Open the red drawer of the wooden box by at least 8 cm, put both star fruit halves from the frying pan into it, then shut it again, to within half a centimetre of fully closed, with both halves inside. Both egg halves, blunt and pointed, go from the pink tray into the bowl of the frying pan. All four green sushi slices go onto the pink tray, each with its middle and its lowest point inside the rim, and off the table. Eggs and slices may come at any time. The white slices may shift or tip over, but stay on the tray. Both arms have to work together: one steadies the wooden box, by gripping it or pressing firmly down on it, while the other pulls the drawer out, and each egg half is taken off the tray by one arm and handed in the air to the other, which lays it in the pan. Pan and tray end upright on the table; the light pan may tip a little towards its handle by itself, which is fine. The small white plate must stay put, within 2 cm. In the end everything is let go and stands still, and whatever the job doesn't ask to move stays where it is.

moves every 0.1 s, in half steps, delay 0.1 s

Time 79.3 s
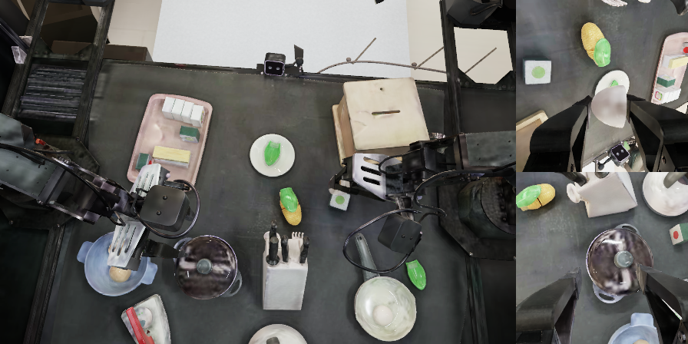C574 R472647262559578479481489403051 L538653285453588502412453504027

R493524358518490525500 L579524363506464451490
R521534355519482515500 L565534355506462454490
R534536355520480511500 L559538353508462455490
R539556365518484507500 L553556363507464459490
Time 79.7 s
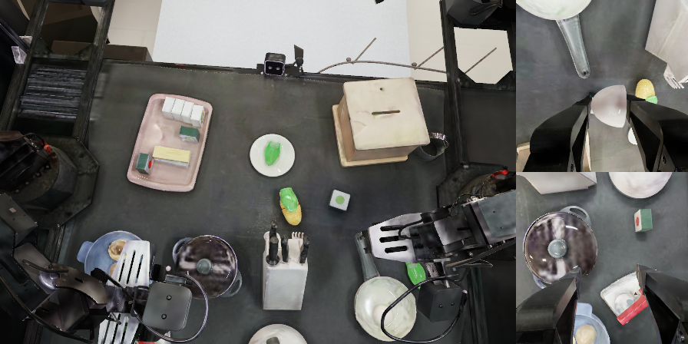C574 R470650236547588490490494401050 L552657261482598498403482484027

R542576377513486506500 L550572374506468464490
R535584418509490502500 L535584415503480477490
R529582451506496499500 L520584452500490490490
R518552481 L509556482
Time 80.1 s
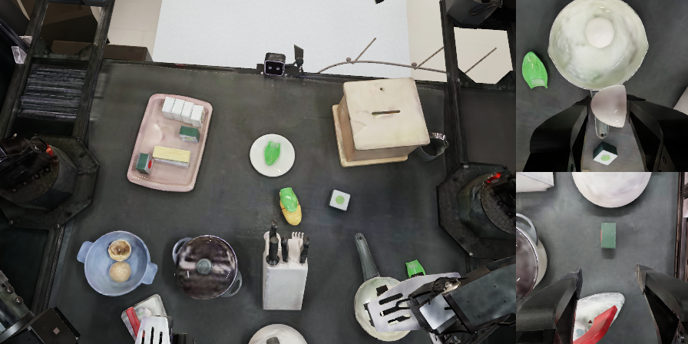C574 R476663217544590500498500400050 L559669242500600499405500469027

R511520493 L509530495
R507504501 L511512499
R506500502 L511508499
L513508500
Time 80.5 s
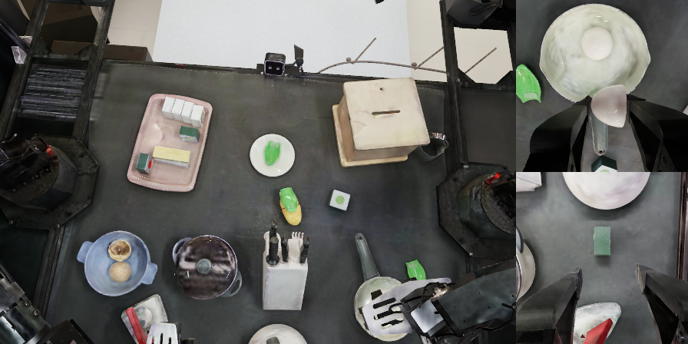C574 R477667215545589500498501400050 L559673240500600499405499469027

L510508500
L512508502
L512508502
L510508500
L510508500
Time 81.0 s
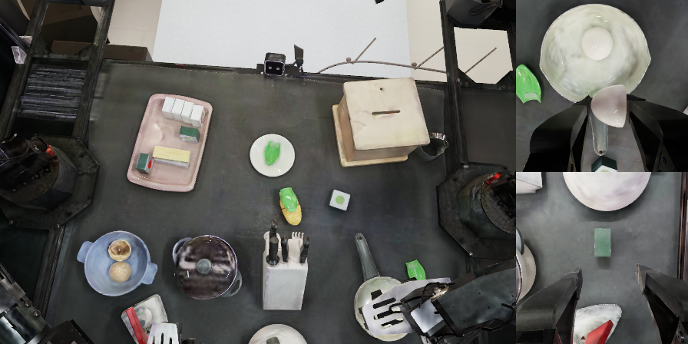C574 R477667215545589500498501400050 L559673240500600499405499469027

L510508500
L510506500
L510506500
L510506500
L508504499
L510504500
L507504501
L507504501
L507504501
L507504501
L507504501
L507504501
L507504501
L507504501
L506502499
L504502501
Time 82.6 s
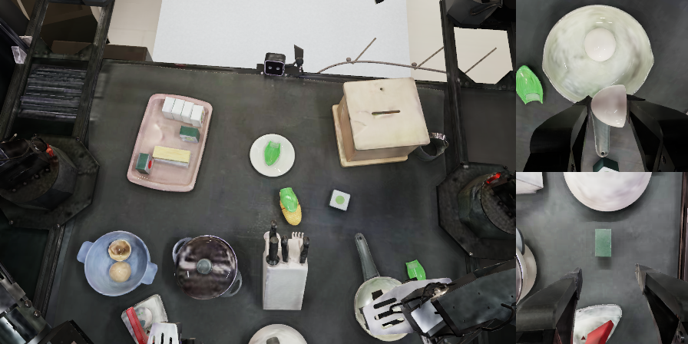C574 R477667215545589501498502400050 L560674240501600499405500469027

hold
hold
R507528503501504506494 L503528500
R518554507501508508494 L503556500
R530578511501508508495 L501564498
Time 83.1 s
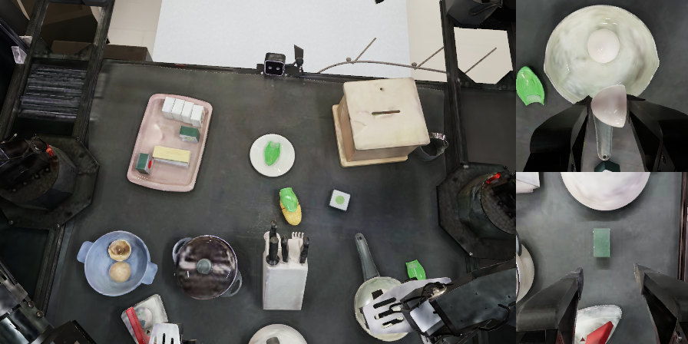C574 R478669215544590500496501400046 L560677241501600499405501469027

R534592515501504508500 L500562500
R527588514502502507500 L499538502
R521574509 L499518502
R509546508 L500504500500500500517
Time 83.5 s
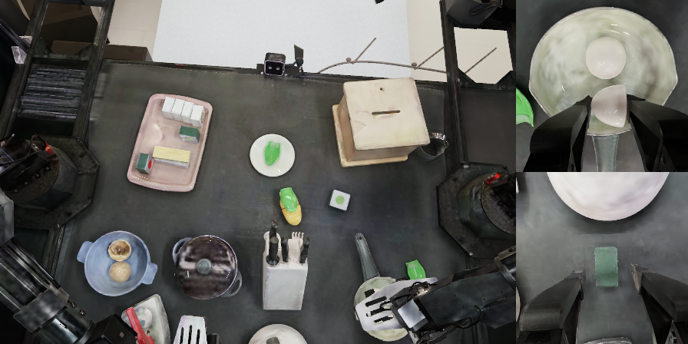C574 R484683216541591498494501400043 L561686241501600499405501468027

R503522505 L500502500500500500517
R501508506 L500500500500500500512
R499504507
R499504507
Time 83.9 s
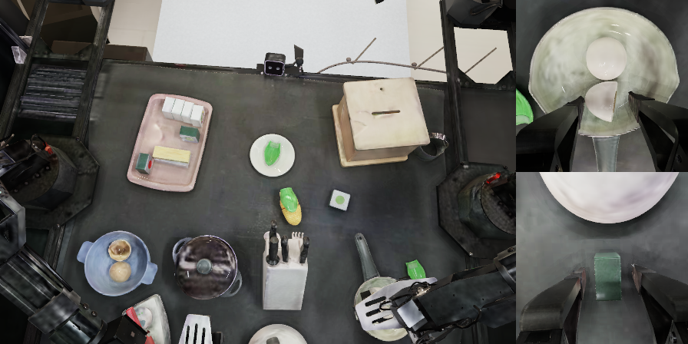C574 R484687216540592498493501400043 L561686241501600499405501468042

R499504507
R499504507
R499504507502500501460
R499504507502500501460
R499504507502500501472
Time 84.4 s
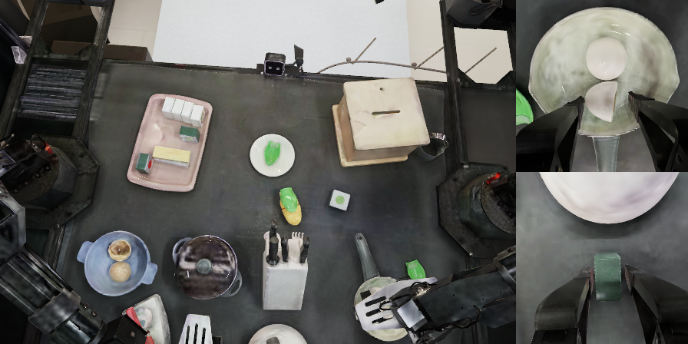C574 R485687216540592498493501400024 L561686241501600499405501468042

R498504506502500501481
R498504506502500501481
R498504506502500501481
R498504506 L500470500500500500506
R498504506 L500438500500500500506
R498504506 L513392500499500502512
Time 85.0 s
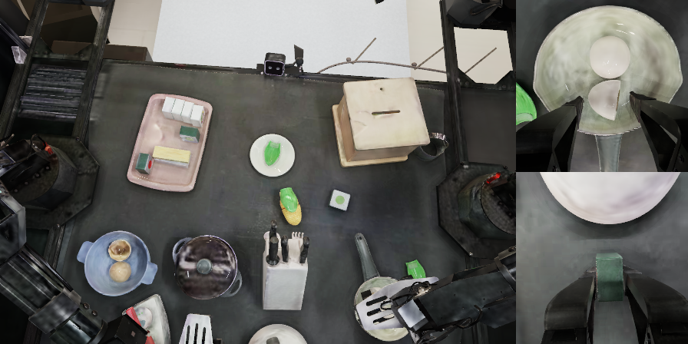C574 R485687216540592498493501400020 L562684241503600500405503468046

R498504506 L526362500499500504510
R498470506 L547356502499500504514
R495436503 L564358503499500504510
R487388520 L559384504497500503510
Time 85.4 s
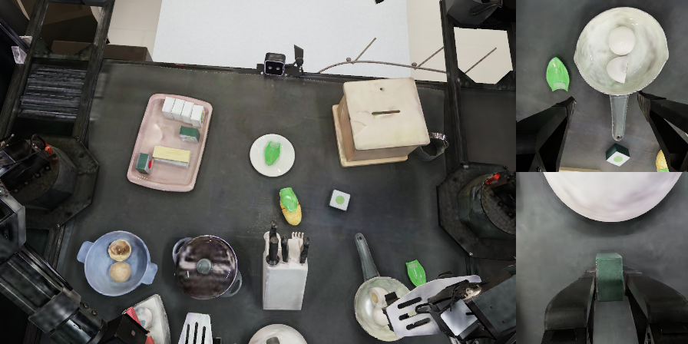C574 R484686217539592500493503400020 L568663242503600501405503468062

R483348527494502495490 L549406503497500503506
R476344558494502495490 L524444502
R467364586 L507470498
R468410620498500499490 L497486495
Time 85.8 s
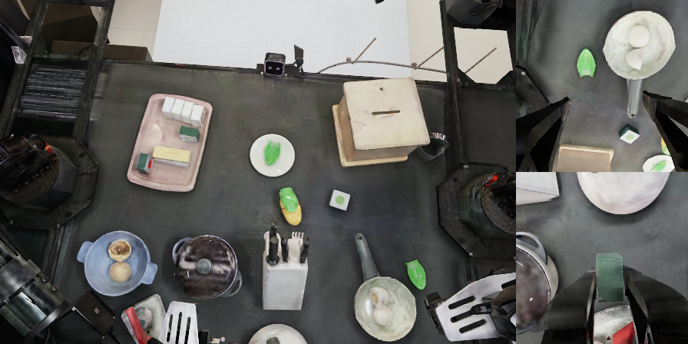C574 R480664224539592499491503400020 L577650243503600500406503467070

R474444641498502499490 L494488495
R480472653 L494490495
R483486656 L494490495
R483498656497500500490 L494490495
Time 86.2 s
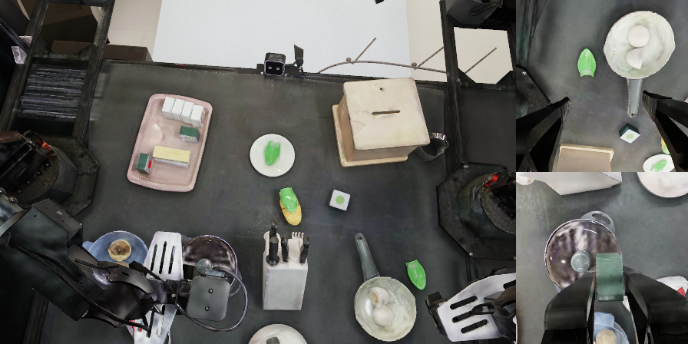C574 R476654249539592498489503401020 L577649243503600500406503467070

R484506654 L494490495
R485516652497500500490 L494490495
R487524651 L494490495
R488532649496500499490 L495494496
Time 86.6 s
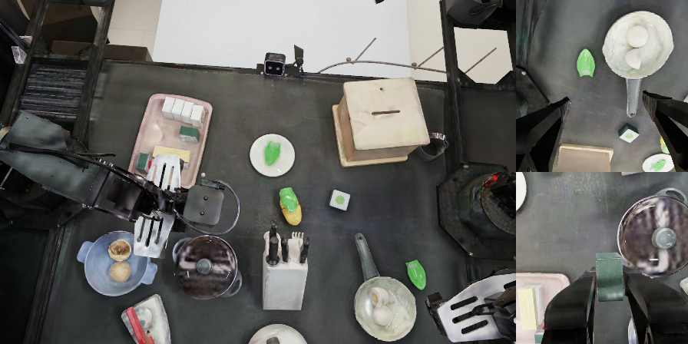C574 R473655278539592497486503401020 L576649242502600500406502467070

R488536649 L498496499
R488538646
R488540646494496501490
R462548631
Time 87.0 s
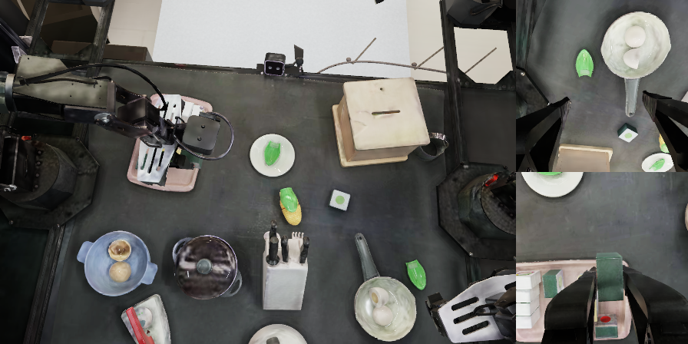C574 R471660305539592496483503401020 L576648242502600499405501467070

R436558618494496501490
R428554580494496501490
R429546550494494501490
R458528517
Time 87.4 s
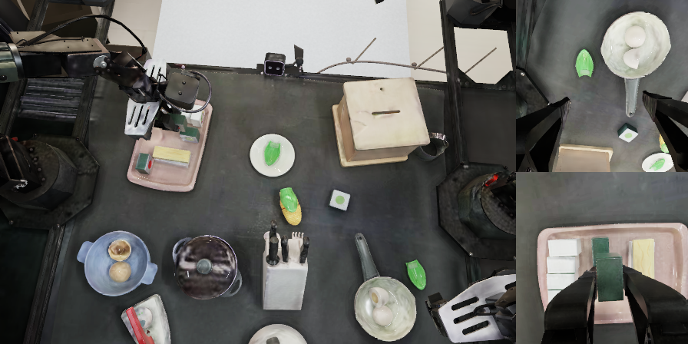C574 R460669325538592495483501401020 L576648242502600499405501468070

R483512502
R498506496
R502504494
R502506494
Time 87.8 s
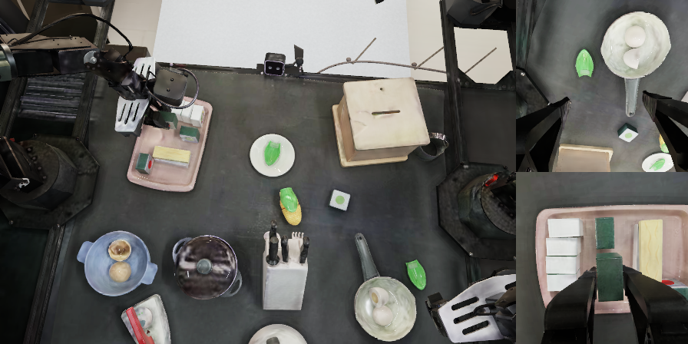C574 R456671327539592494484501401020 L576648242502600499405501468070

R504504495
R502504494
R502504494
R502504494
R502506494
R502506494
R504504495
R503504497
R492528494497502500490
R483550492
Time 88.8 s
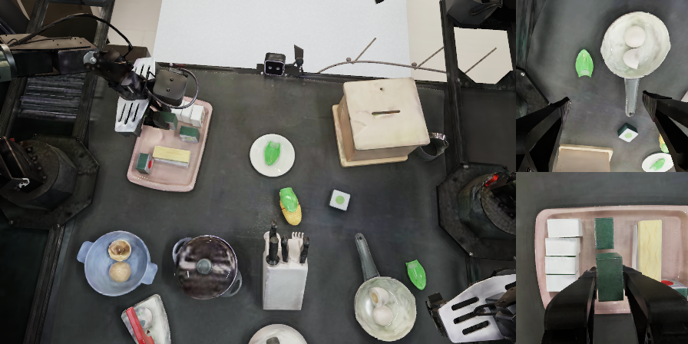C574 R455671326539592494484500401020 L576648242502600499405501468070

R483570492
R488578496499498502490
R494570498
R497562497
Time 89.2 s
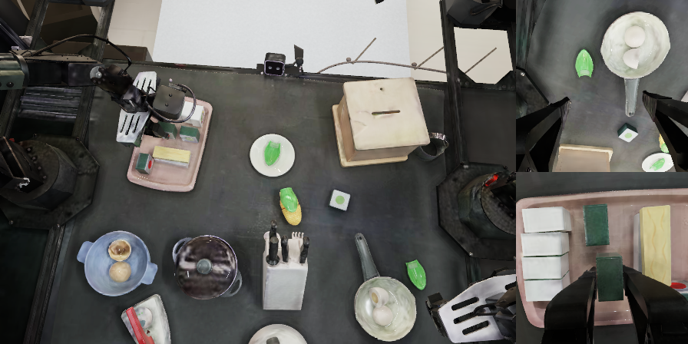C574 R453682325539592493481501402020 L576648242502600499405501468070

R497538497
R497520497
R497516497496498502514
R498514496497498503514
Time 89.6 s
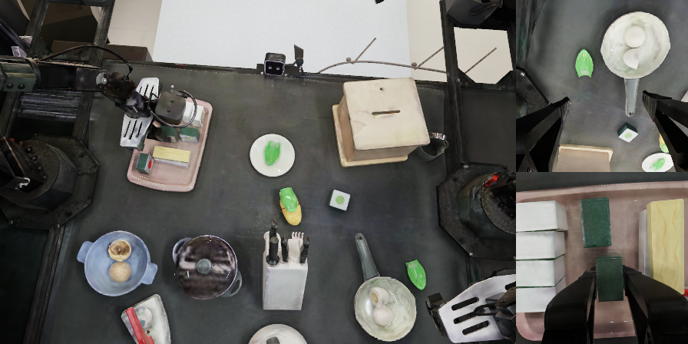C574 R453686325540591493481501402021 L576648242502600499405501468070

R497514497497496503511
R498508496
R497508495
R497508495
